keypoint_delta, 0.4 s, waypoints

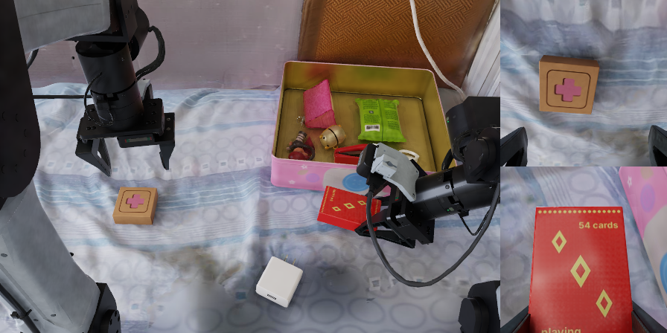R 175 507 367, -63 73 25, 32 -4 95, 54. L -165 446 414, 1 100 -3, 99 -1 13, 81. Camera 548, 0 74 67, 100 0 0

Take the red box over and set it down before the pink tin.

R500519490493492496488500487 L487511490495501488502500517
